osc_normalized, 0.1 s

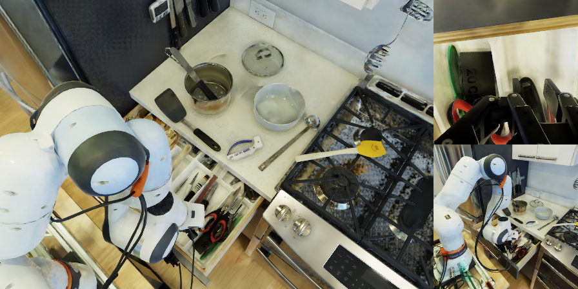R 341 -82 -91, 13 -4 -99, 9 100 -3, 31. Camera 232 -321 979, 34 31 -89, 68 -74 0

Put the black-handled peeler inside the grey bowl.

[0.004, 0.000, -0.043, 0.000, 0.000, 0.000, 0.29]
